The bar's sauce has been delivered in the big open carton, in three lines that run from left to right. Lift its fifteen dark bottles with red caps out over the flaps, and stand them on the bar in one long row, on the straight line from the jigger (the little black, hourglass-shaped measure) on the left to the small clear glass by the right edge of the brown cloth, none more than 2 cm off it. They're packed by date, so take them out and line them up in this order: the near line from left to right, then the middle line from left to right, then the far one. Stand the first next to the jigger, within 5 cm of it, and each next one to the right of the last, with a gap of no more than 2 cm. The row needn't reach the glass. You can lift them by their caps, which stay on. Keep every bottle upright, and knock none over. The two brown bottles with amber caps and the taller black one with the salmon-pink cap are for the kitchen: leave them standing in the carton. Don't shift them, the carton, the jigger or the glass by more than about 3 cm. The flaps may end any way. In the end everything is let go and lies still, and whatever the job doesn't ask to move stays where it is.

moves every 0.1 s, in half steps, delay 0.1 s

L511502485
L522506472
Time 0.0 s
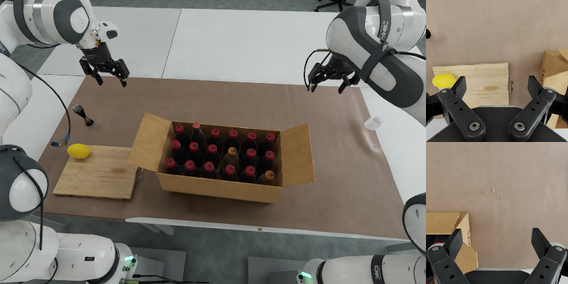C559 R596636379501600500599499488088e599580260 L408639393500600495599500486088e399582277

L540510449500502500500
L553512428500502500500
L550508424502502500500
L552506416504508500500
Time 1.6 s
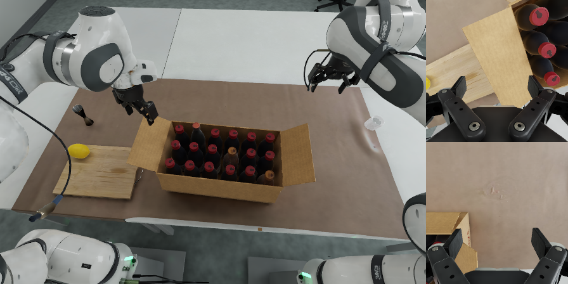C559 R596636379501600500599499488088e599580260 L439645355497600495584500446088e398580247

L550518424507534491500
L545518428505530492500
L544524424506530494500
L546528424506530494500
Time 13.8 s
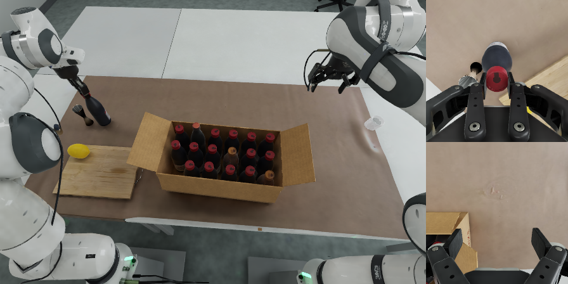C559 R596636379501600500599499488088e599580260 L360669410501600498576498435031e392590296

L494508498
L494506498
hold
L500496498
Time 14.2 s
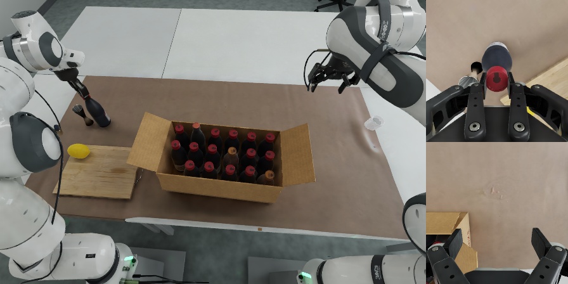C559 R596636379501600500599499488088e599580260 L359672410501600498576498435031e391590297

L502492498
L504490498
L504490498
L504490498
L504490496
L504492496
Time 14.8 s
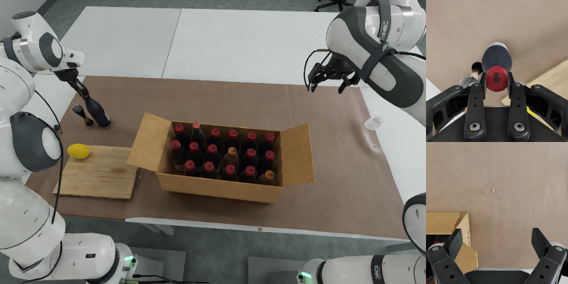C559 R596636379501600500599499488088e599580260 L358672411501600499576499435031e391590297

L506492494
L506492494
L506494494
L502496494
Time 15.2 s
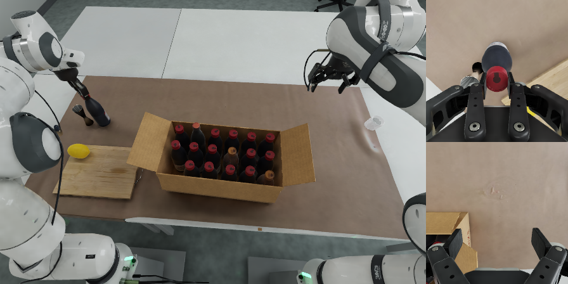C559 R596636379501600500599499488088e599580260 L359671411500600500576499435031e392589296

L500500496
hold
hold
hold
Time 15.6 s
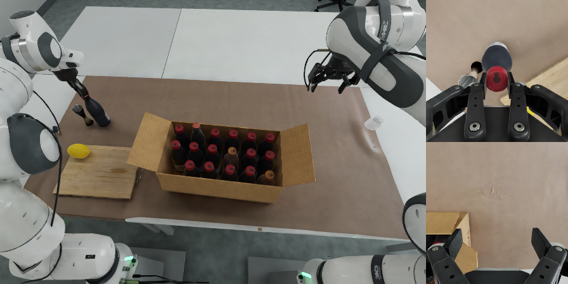C559 R596636379501600500599499488088e599580260 L359671410501600500576499435031e392589295

hold
hold
L500500504500498502540
L500500504500498502540
L500488502500498502540
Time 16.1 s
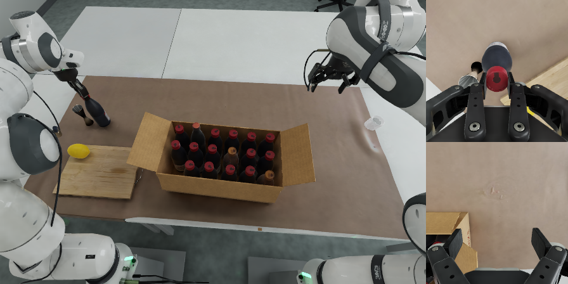C559 R596636379501600500599499488088e599580260 L359670410501600500576500435039e392589295

L498480500500498500540
L506456494498498500537
L511436489496498500525
L532434474494498500513
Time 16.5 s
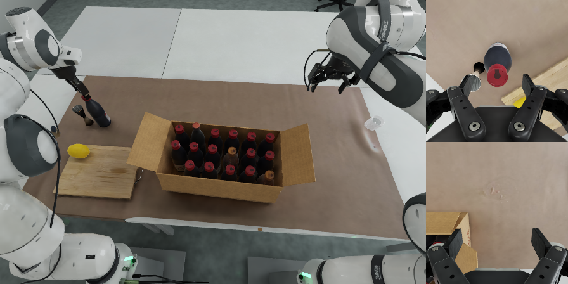C559 R596636379501600500599499488088e599580260 L360665410501600502575501434086e392588293

L549438462
L563450451494498502500
L545472458494498504500
L546488448492500507500
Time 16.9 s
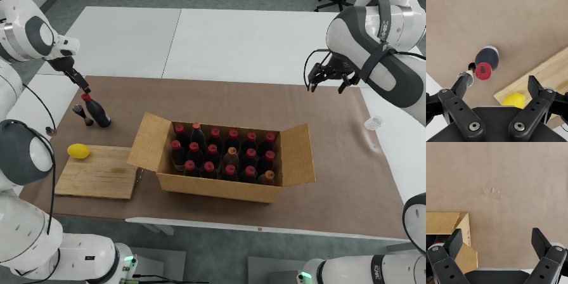C559 R596636379501600500599499488088e599580260 L369653407503600503575500434087e393585287

L549500438492500507500
L559502429492500507500
L549502438492500507500
L551502434494500506500
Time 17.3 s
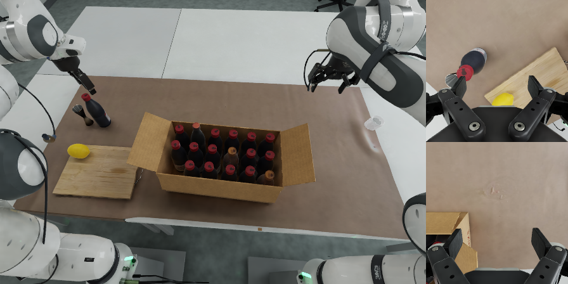C559 R596636379501600500599499488088e599580260 L378651401503600502574499433087e394583280

L553502432495500508500
L559504427495500508500
L547506438495498508500
L547506438495498508500
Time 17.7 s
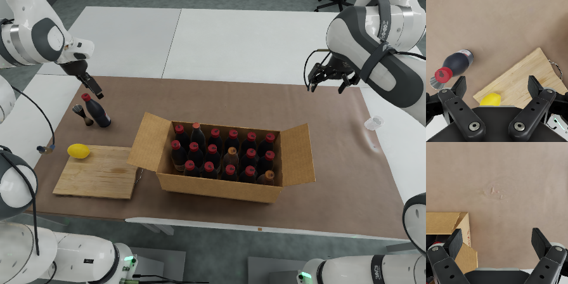C559 R596636379501600500599499488088e599580260 L388650393504600502573498432087e395581272

L549508438495500508500
L557508434497500508500
L544508443497500510500
L546508440497500510500
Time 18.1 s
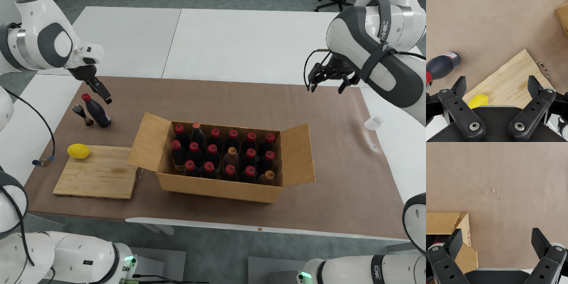C559 R596636379501600500599499488088e599580260 L398649386504600501572498431087e395579265

L547508438497500510500
L555508434497500510500
L542508445497500510500
L544508443499500510500
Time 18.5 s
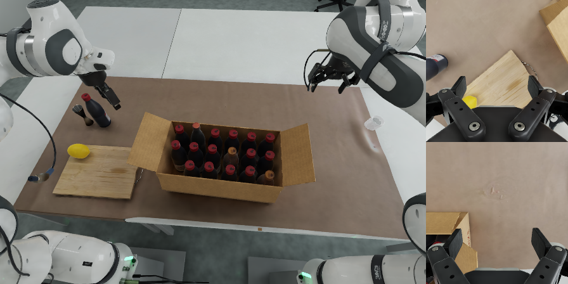C559 R596636379501600500599499488088e599580260 L408649379504600501571498429087e396579258

L544506441499500510500
L553506436499500510500
L540506447499498508500
L544506445499498508500
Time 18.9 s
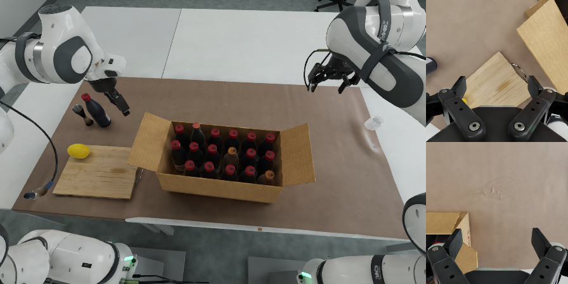C559 R596636379501600500599499488088e599580260 L418648371503600501569498428087e396579252

L546508442499498508500
L557508438496500506500
L546508446496500506500
L550506444496500506500
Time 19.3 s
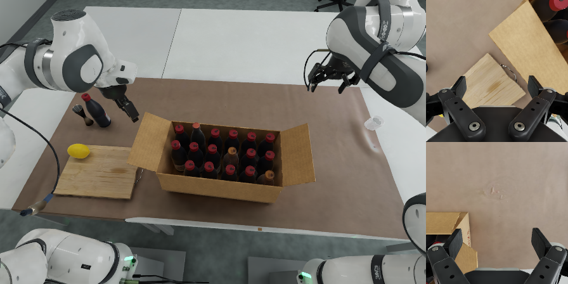C559 R596636379501600500599499488088e599580260 L427648364502600501568500427087e395579247

L554506442
L563506437496498502500
L552506446
L554506444496498502500
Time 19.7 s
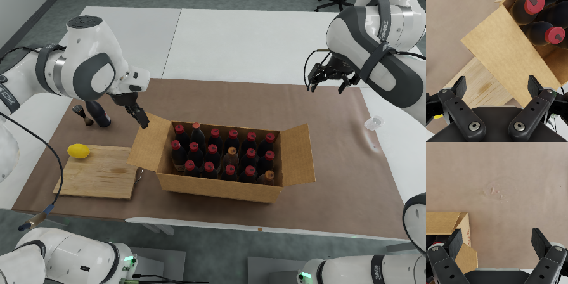C559 R596636379501600500599499488088e599580260 L436648358501600501567500425087e395580244

L556508440
L565508435496498502500
L552508444
L554510444498498502500
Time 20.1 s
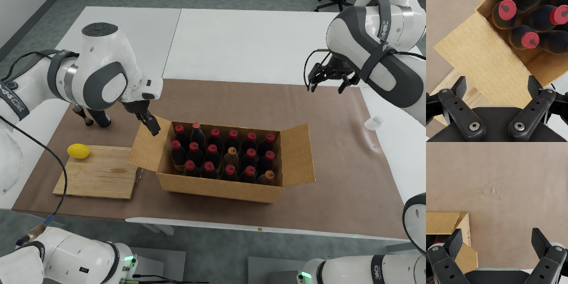C559 R596636379501600500599499488088e599580260 L446648350501600501565500424087e395581241

L556512442
L563512437496498502500
L550512448
L552514448498498502500
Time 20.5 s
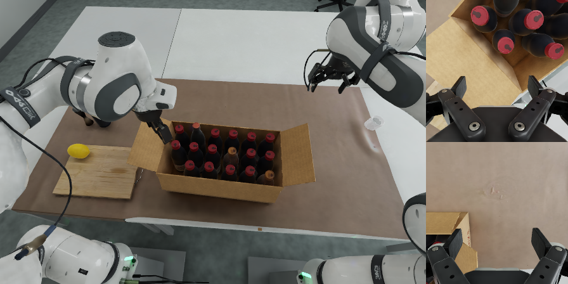C559 R596636379501600500599499488088e599580260 L456649343501600501564500423087e395581239

L556518448
L564522443498498500500
L551520454
L551528456
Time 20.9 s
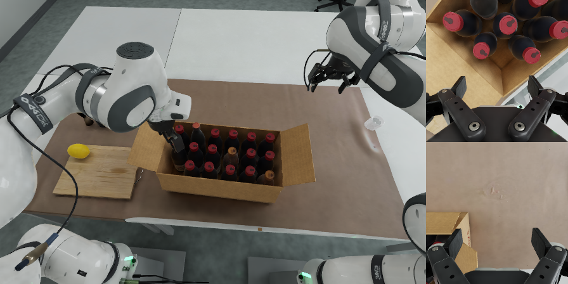C559 R596636379501600500599499488088e599580260 L466651335500600500563500422087e395581238

L553538456500498500500
L559544451
L543538463
L530546474
